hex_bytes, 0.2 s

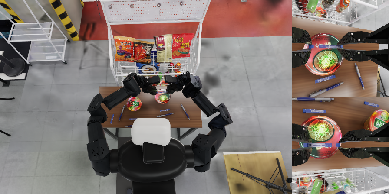R 160 1239 508, -41 91 -1, -3 0 100, 10. L 70 1243 504, 52 85 1, 2 0 -100, 10. Camera 1354, -1 94 35, 100 1 0

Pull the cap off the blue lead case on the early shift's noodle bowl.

7D58108497F97FC802FFF7EA7EF83B800800800FFF
